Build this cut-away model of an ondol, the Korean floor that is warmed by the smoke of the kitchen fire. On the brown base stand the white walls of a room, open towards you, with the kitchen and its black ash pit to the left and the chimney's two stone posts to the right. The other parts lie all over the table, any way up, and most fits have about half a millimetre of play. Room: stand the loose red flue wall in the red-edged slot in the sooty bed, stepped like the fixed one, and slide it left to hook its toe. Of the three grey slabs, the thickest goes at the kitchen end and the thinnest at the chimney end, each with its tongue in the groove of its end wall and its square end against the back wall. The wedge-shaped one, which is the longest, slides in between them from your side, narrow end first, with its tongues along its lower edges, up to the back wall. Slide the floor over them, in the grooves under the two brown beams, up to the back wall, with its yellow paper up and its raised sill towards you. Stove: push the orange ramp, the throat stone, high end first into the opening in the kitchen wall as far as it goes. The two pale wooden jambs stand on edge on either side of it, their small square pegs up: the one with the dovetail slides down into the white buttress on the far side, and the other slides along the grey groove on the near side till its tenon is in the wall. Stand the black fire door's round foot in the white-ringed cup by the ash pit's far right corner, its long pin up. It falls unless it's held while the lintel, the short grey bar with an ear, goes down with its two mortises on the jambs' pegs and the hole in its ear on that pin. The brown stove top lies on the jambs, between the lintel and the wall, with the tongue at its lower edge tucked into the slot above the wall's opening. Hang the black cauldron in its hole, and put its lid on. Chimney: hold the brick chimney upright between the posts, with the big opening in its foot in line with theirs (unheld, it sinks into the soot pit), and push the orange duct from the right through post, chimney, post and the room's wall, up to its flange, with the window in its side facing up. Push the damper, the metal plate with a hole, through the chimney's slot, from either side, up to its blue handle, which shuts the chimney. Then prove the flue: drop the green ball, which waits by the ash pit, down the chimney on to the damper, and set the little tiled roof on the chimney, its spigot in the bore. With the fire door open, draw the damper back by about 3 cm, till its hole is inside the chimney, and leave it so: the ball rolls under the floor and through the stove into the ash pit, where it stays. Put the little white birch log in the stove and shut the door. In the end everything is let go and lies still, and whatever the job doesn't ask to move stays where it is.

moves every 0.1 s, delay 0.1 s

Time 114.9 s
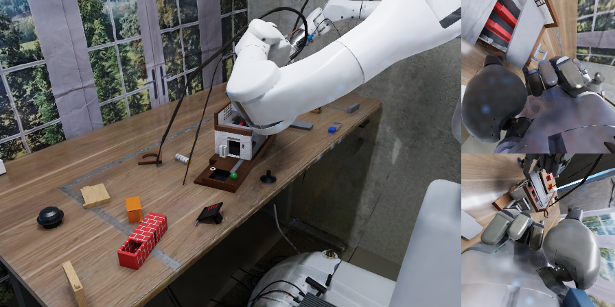C528 R534579552466515407526407476067e655534551 L533603510450585519537501593043e517549393

R510518490502499498500 L502508499
R508518493 L502502501
R506514495 L501501501
R505511497
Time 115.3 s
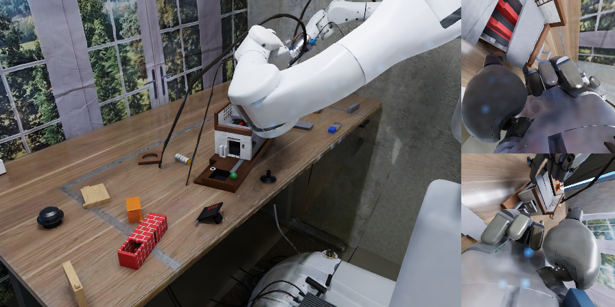C528 R537585548467517407525407474067e658534551 L533605509451585518537502593043e518550393

R505509498
R504508498
R504508498
R503508498
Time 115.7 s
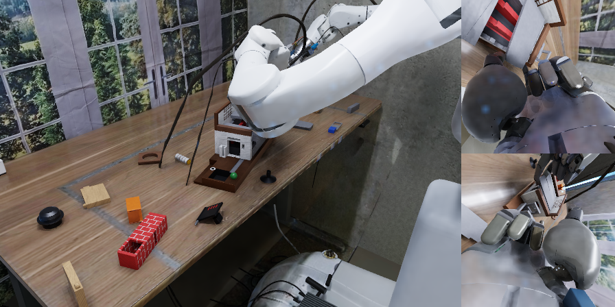C528 R538588547467517407525407474067e660535550 L533605509451585518537502593043e518550393

R503508498
R502505499
R502502499
hold
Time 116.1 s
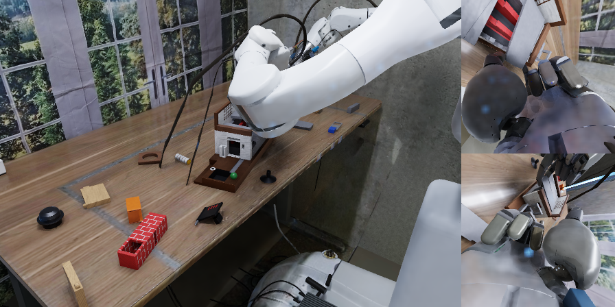C528 R538589547467517407525407474067e660535550 L533605509451585518538502593043e518550393

hold
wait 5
L501503500500500501490
L501506501499499502490
L503507500
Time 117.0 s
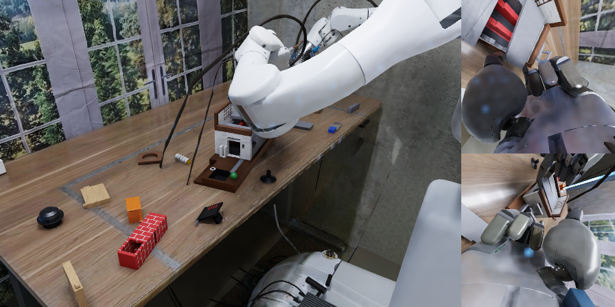C528 R539590547467517407525407474067e661535550 L533606510449584518537503593043e518550393

L503507500
L500508500
L501508500
L502505501
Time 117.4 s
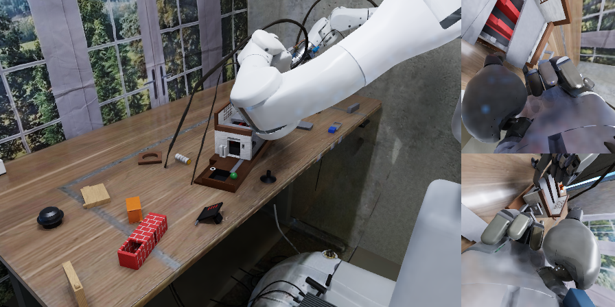C528 R539590547467517407525407474067e661535550 L533609510449584517537503593043e519551394

L503502503
L503501504
L502501505
L500501505
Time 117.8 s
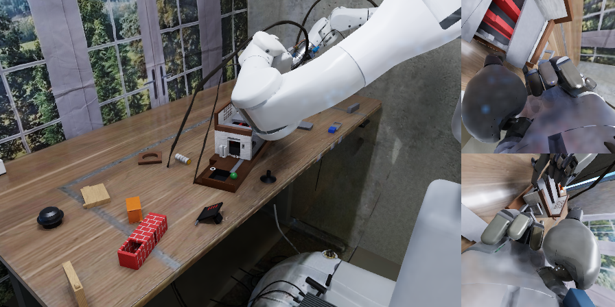C528 R539590547467517407525407474067e661535550 L534609511449584517537503593043e519552395

L497501503
L495501502
L494501503
L494501503
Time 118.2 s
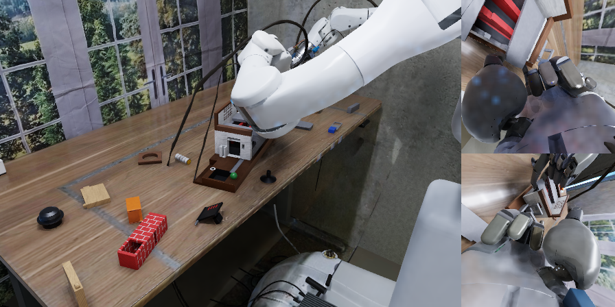C528 R539590547467517407525407474067e661535550 L534609512450585518538503592043e519552396

L494501503
L495501503
L495501503
L495501503
L495501503
L495501503
L495501503
L495501503
L495501503
L495501503
L495501503
L495501503
L495500502
L496499500502499500490
L494499501
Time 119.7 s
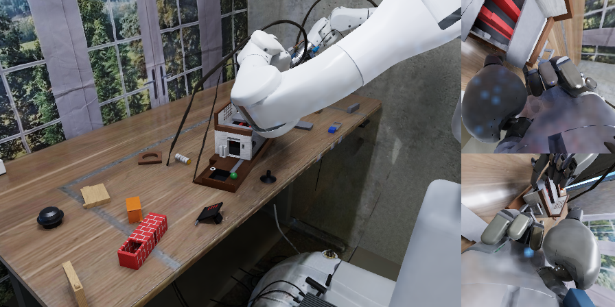C528 R539589547467517407525407474067e661535550 L534609512450585518538503592043e519551396

L492500502
L493500502
L493500502
L493500502
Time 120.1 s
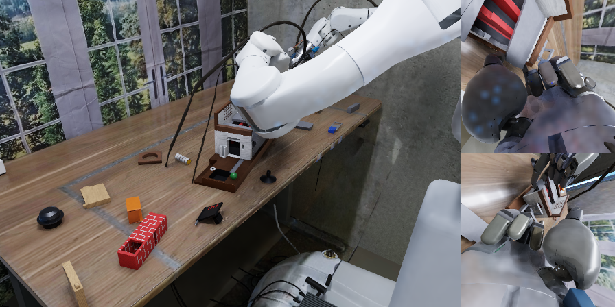C528 R539589547467517407525407474067e661535550 L534609512451585519539502592043e519551395

L493500502
L493500502
L493500502
L493500502
L493500502
L493500502
L493500502
L493500502
L493500502
L493500502
L496500501
L499500500500500500490
L500500500
L500501500500500500520
L500501500500500500520
L500500500500500500512
hold
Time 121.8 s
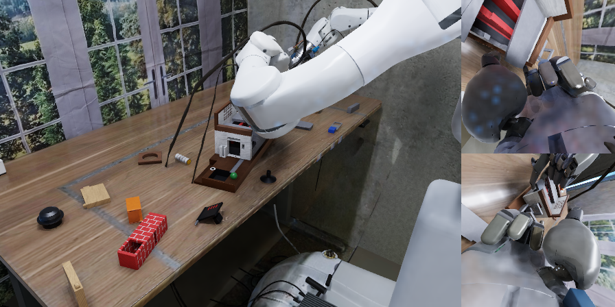C528 R539589547467517407525407474067e661535550 L534609512451585519539502592058e519551395

hold
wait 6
L501498499
L502495499
L505490498
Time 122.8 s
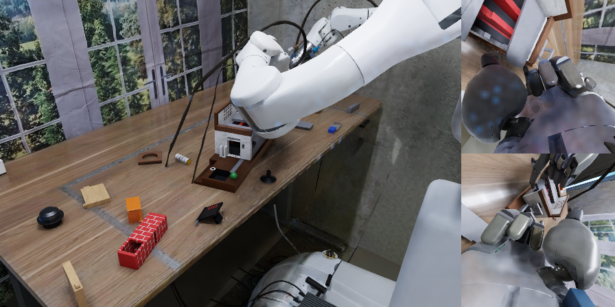C528 R539589547467517407525407474067e661535550 L535609512451585519539502592059e519551395

L505486498
L507482497
L509479497
L507479497501501502488
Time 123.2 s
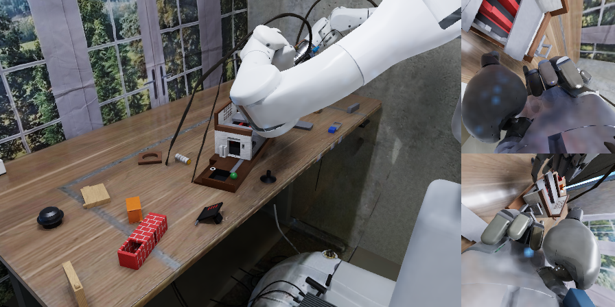C528 R539589547467517407525407474067e661535550 L539603510451585518539502592059e518550395

L504481497502502503488
L499488497502502502477
L498494497501501502482
L497498497500501502477
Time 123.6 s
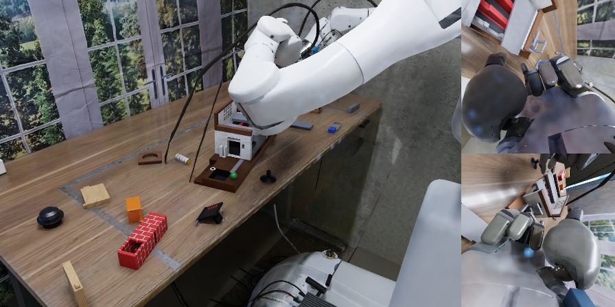C528 R539589547467517407525407474067e661535550 L540598509450584521541502591029e517549394

L497499498501502502483
L497502498501501502483
L498505498501501501489
L500508499500501501500
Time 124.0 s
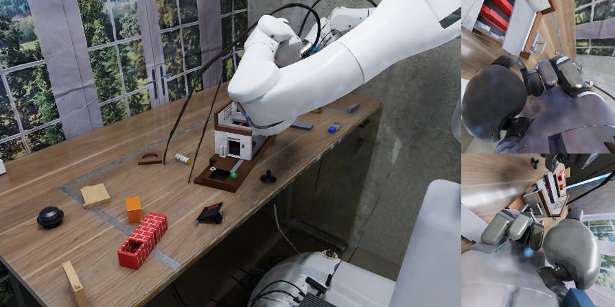C528 R539589547467517407525407474067e661535550 L539599509449583523543501590000e517549393

L500509498500501501500
L501508498
L501506498
L500503498
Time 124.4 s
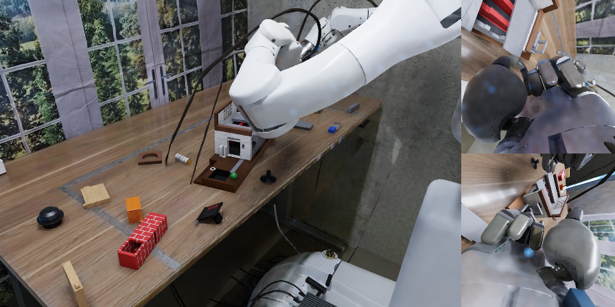C528 R539589547467517407525407474067e661535550 L539601508448582524544501590000e518550392

L500502499
L499502499
L499502499
L500502499
L499502499
L499502499
L499502499
L499502499
L499502499
L500502499
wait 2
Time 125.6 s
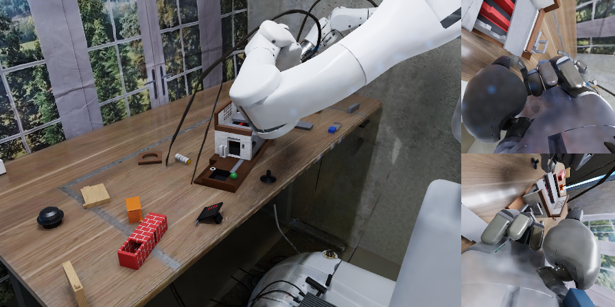C528 R539589547467517407525407474067e661535550 L539601508448582524544502590000e518551392

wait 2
L508507501501502506500
L517515502503503510500
L525519503503504509500
L521520503502504508500
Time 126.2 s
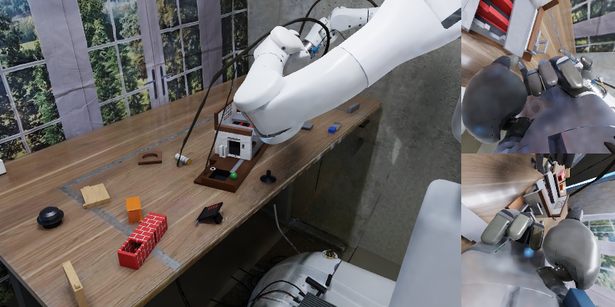C528 R539589547467517407525407474067e661535550 L542606509439574528545504589000e520553392

L509518504501503504500
L502515504
L497509503
L497503503
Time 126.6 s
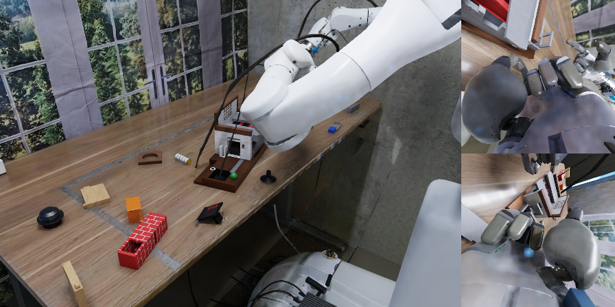C528 R539589547467517407525407474067e661535550 L543612510437572530547505588000e522556392

L497500504
L494499504
L493497505
L493497505
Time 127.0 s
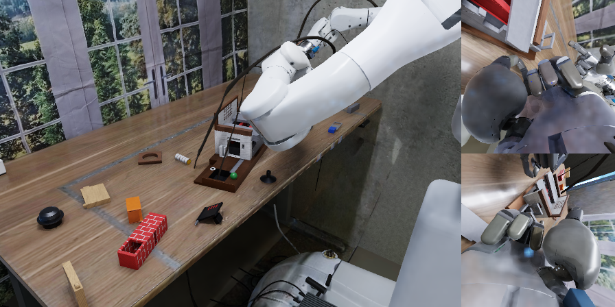C528 R539589547467517407525407474067e661535550 L542613511438572529548505588000e522556393

L493496505
L493496505
L494496505
L494496505
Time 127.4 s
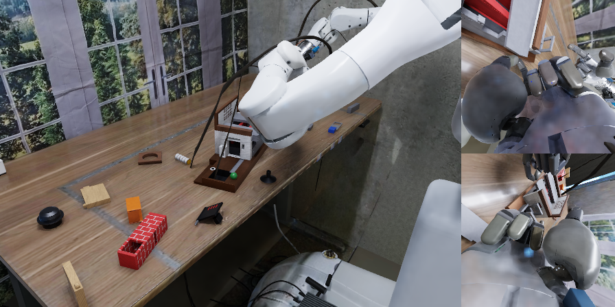C528 R539589547467517407525407474067e661535550 L540613512438572529548505588000e522555393

L494496505
L495496505
L497496504
L498496503
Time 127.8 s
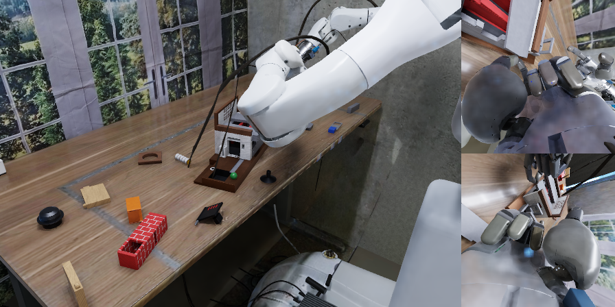C528 R539589547467517407525407474067e661535550 L539613512438573529548505588000e521555394

L498496503
L498496503
L498496503
L498496503
L498496503
L498497503
L498497503
L498497503
L498497502
L498497502
L498497502
L498497502
L498497502
L498497502
L498497502
R512509504 L500497501
R523517509 L503497500
R530524511 L504498499
R520517507 L504501498
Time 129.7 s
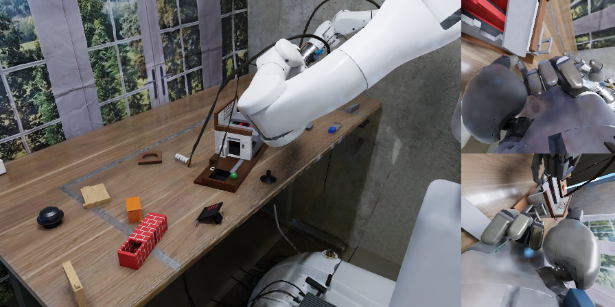C528 R545594549467517407525407474067e665533549 L539611513437572530548504588000e521555394

R517513505507504498500 L507499495
R518511505513508497500 L511496493
R521511503516508496500e530476493 L517491491
R520512499516508495500e525475493 L519489489
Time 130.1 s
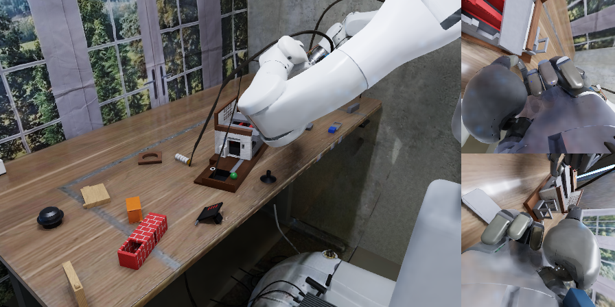C528 R552599553459532415518411457067e673527547 L541608512437571530547504588000e521555392

R517510497514508495500 L514483482502495495500
R516510497514507495500 L508478475505490490500
R511507496509504497500 L504488480504493492500
R510507495507504498500e512507492 L495495478503494494500
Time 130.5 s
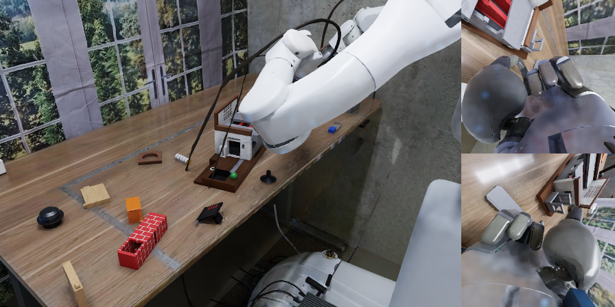C528 R557601554453550427509420440068e681522544 L543599507440575529538495592000e522554384

R510507500509506497500e512512491 L488496471504492492500
R509506498509505497500 L485496469504492492500
R507504498509505498500 L483499468503493492500
R507504500509505498500e509524491 L482500468503493492500
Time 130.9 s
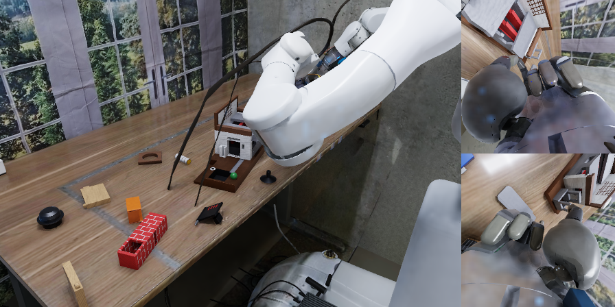C528 R560604555449561440500430429068e685526541 L537595497445579529527484595000e523550369

R508506498509505497500e508530490 L478500467503492493500
R502502497505504499500 L488503475501495495500
R500499498506503500500 L487504475500495495500
R504502501509505499500e501524491 L485502473502494492500
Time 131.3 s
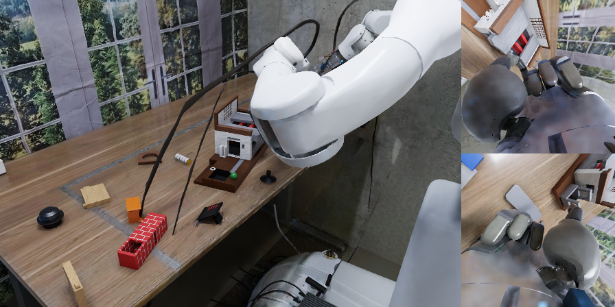C528 R563606556447569450493438422068e687534538 L529593488449581528517478596000e526540354

R505505498509505498500e500530490 L478502468503493493500
R502503496505503499500 L486505475501495495500
R500501499506504499500 L487506475500496495500e511480482
R503503502509505498500 L484504473502495493500e512471481
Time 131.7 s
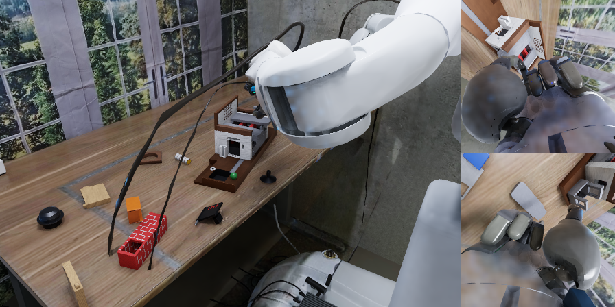C528 R565607557447576463485448416068e687542536 L521591480453583529508471595000e529529345

R503505497508505498500 L476505468502493493500
R501504496505503499500 L484508475499495495500
R501504496505503499500 L486507475500495495500
R502505500509505498500 L483504472502494493500
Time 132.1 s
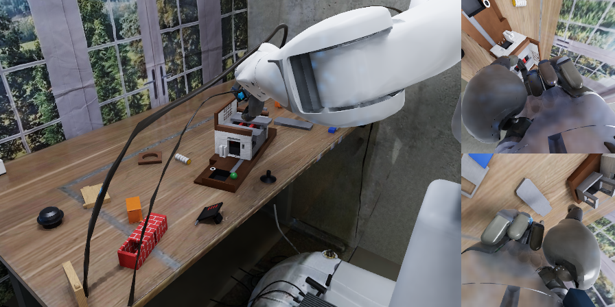C528 R567609557447581475478458412068e685548534 L512589472456585529499467594000e535524338

R502507498509505498500 L477505466502493492500e534530478
R500505495505503499500 L482505471502494492500e531538482
R500505497506503499500e491534478 L479504473503492493500
R501505500508505498500e487550461 L480501475503493493500
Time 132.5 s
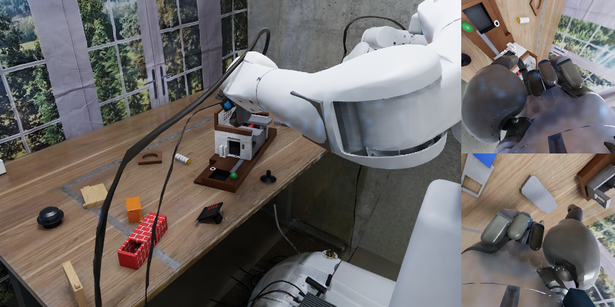C528 R569611559448585489471471409068e681558528 L503589462460587529488464592000e544532333

R501509495507506498500 L477502471503493493500
R499506494504503499500 L486502479502495495500e515517496
R499508494504503499500 L486503479502495494500e514516497
R500508500508505498500e494518476 L482500477504494493500
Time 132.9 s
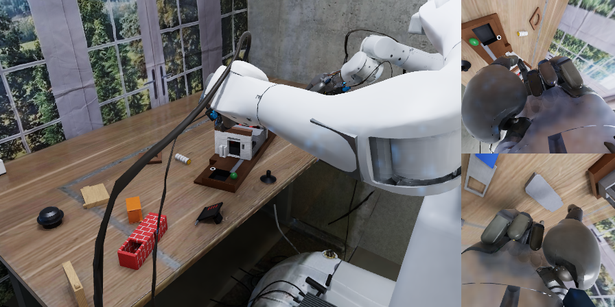C528 R569613559450586502465481408068e677571516 L496589453464589529478461590000e550537330

R501514494508506497500 L475498473505493493500
R501513492504502499500 L486502480502496494500
R500510491 L496505490500498496500
R500502498 L504505498
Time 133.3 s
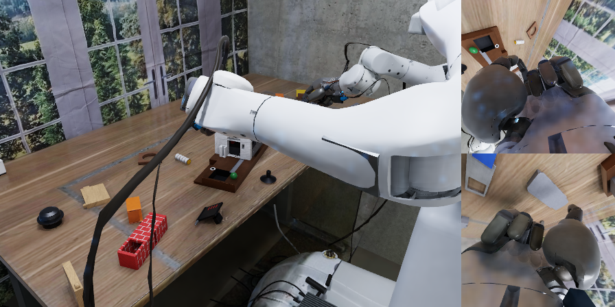C528 R570616558451586510461488409068e676576510 L487587446467589531470458586000e552539330

L506506499
L506506499
L506506499
L506505499
L505504500
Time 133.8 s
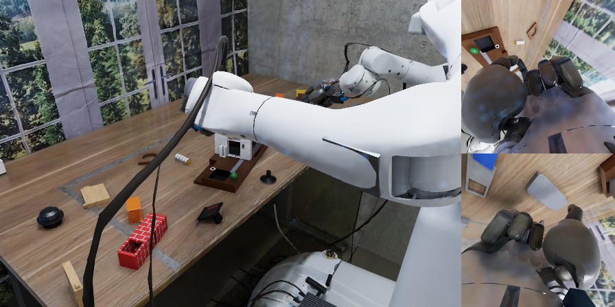C528 R570616558451586510461488409068e676576510 L488587446467589531469459586000e552539330

L503503500
L503502500
L503502500
L503502500
L502502500
L502502500
L502502500
L503502500
L503502500
L502501500
L502501500
L502501500
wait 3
R500503500502502499500 L490499490502498497500
R500506500504503498500 L479498480504495495500
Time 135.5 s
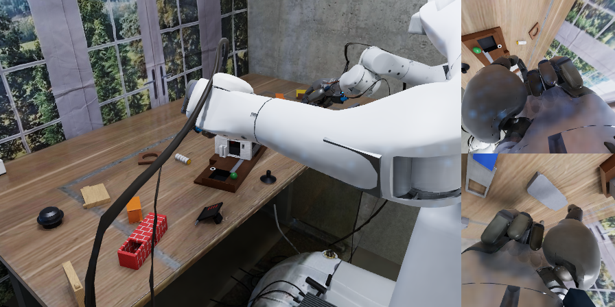C528 R570616559451586513460490409068e675576509 L489588445470590532469459586000e553539330

R499510496503503497500 L469498472503492494500
R499507497502502498500 L479498481502494496500
R498508498503504497500 L489499491
R498510500506506496500 L498499498
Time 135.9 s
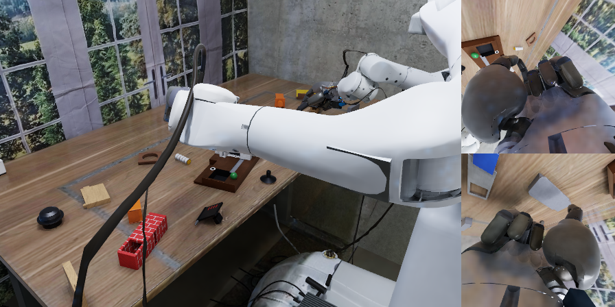C528 R570618559453586520456497410068e673579504 L481588438473590533460458582000e553538329

R498510495503503496500 L492498492501498498500
R498506494499501497500 L487497487502497497500
L484496486502496498500
L486495489502496498500
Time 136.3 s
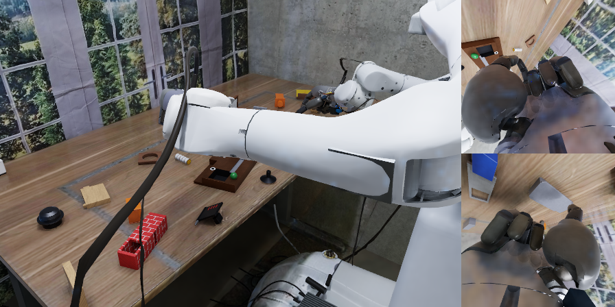C528 R570621558455586523454500411068e671581500 L477587434475591534456458580000e553538329

L489496491502497499500
L491497492501498499500
L492497493
L491497494501498499500
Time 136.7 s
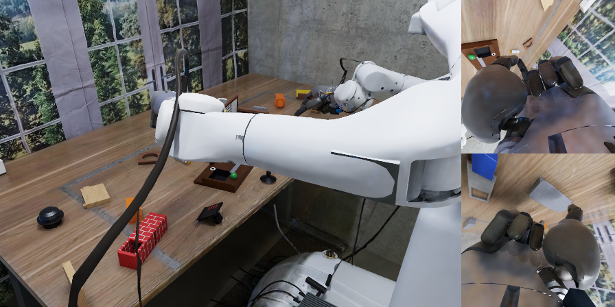C528 R570621558455586524454500411068e670581500 L475587431477591535453458578000e552538329

L492496495
L493497495501498499500
L494497496
L495498498
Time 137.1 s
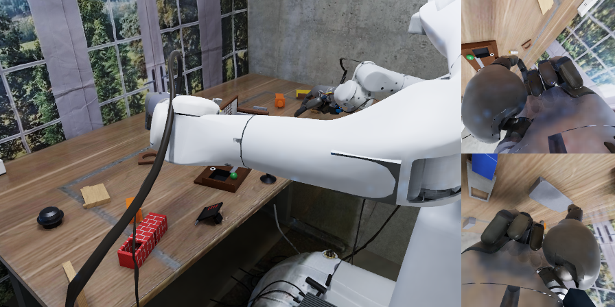C528 R570621558455586524454500411068e670581500 L473586429478591536450458576000e552538329

L497498499
L498498500
L498498500
L498498500
L498498500
L498498500
L499499500
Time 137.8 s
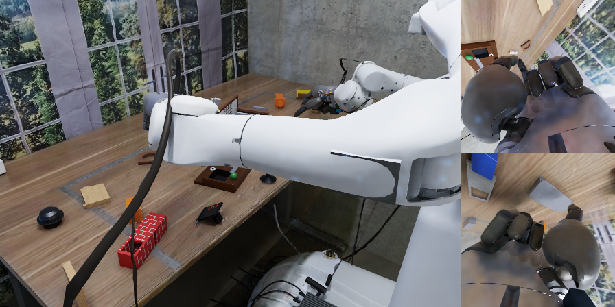C528 R570621558455586524454500411068e670581500 L472586429477591535450458576000e552538329

hold
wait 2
R498512500500500501500
R497524500499501501500
R497527500
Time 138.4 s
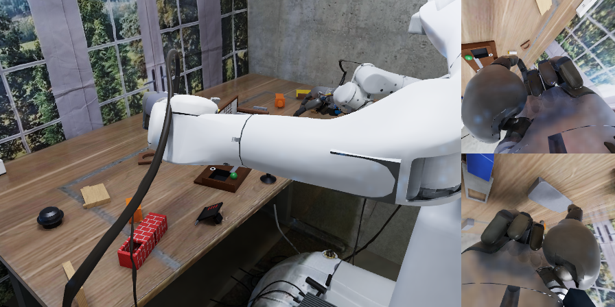C528 R569625558455586524453500412068e670582500 L472586429477591536450458576000e552538329

R495522500
R493515501e494505486
R493512501e494506483
R497511496497500501468
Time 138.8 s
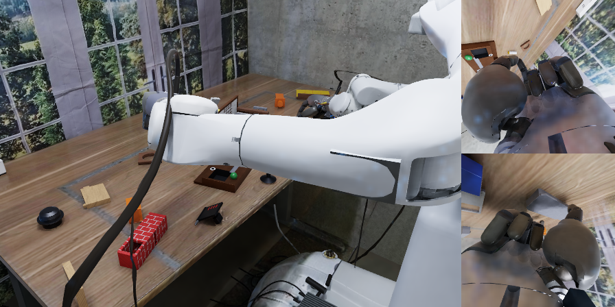C528 R567631560455586524453500412068e669583497 L472586429477591535450458576000e552538329

R500506497498500501468
R500502499500500500487
R500502499500500500488
R500502498499500500488
